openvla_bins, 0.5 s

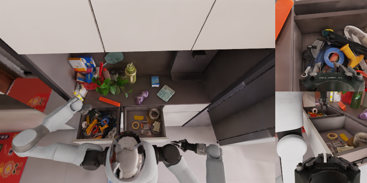R 268 405 1009, -84 -2 55, 31 -84 45, 7. L -342 234 1172, 42 45 79, -6 88 -47, 36. Camera 1327, 0 -48 -88

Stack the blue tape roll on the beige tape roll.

128 128 128 128 128 128 15 135 136 141 128 128 128 90
